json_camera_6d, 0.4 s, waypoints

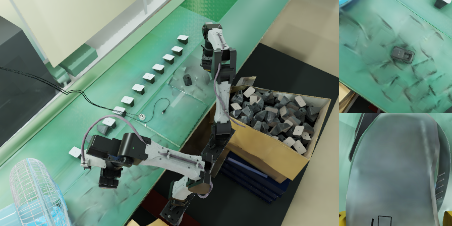R 215 -277 1410, 6 48 88, -16 87 -46, 64. L -218 190 882, -47 40 79, 2 -89 45, 93. Camera 1167, 0 -51 -86
{"right": {"position": [0.215, -0.277, 1.410], "rotation": [0.985, 0.109, -0.131, -0.158, 0.871, -0.465], "gripper": 0.064}, "left": {"position": [-0.218, 0.190, 0.882], "rotation": [-0.884, -0.225, -0.411, 0.015, -0.891, 0.454], "gripper": 0.093}}

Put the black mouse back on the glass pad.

{"right": {"position": [0.153, -0.206, 1.328], "rotation": [0.934, -0.355, 0.033, 0.334, 0.838, -0.431], "gripper": 0.058}, "left": {"position": [-0.219, 0.190, 0.882], "rotation": [-0.883, -0.225, -0.412, 0.015, -0.891, 0.454], "gripper": 0.094}}
